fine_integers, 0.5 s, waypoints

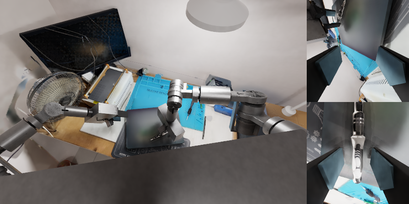R 307 -118 51, -1 0 -100, 94 34 -1, 43. L 393 102 112, 8 -75 -66, 13 66 -74, 58. Base. Head -9 60. Camera 76 -10 769, 49 -7 -87, -15 -99 0
30740,-11796,5111,-18099,-25655,97,4291,39260,10203,11219,1294,27428,-12325,5836,0,0,0,-1497,10506

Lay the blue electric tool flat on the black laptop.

30954,-11840,10795,-18110,-25697,50,4248,39264,10186,11238,1292,27427,-12327,5714,-18,1,1,-1495,10479
